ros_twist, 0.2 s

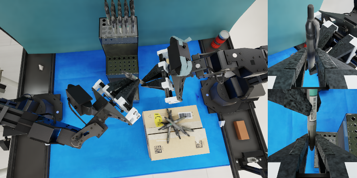R -4 -31 355, 1 87 -49, 100 -1 0, 7. L -8 1 396, 66 -75 3, -71 -61 35, 9. Camera -146 18 779, 29 -3 -96, -11 -99 0

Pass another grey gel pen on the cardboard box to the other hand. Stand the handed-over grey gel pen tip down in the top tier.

right_twist: {linear: {x: 0.001, y: 0.001, z: 0.002}, angular: {x: 0.00, y: 0.00, z: 0.00}}
right_gripper: {position: 0.023}
left_twist: {linear: {x: 0.000, y: 0.000, z: 0.000}, angular: {x: 0.00, y: 0.00, z: 0.00}}
left_gripper: {position: 0.000}
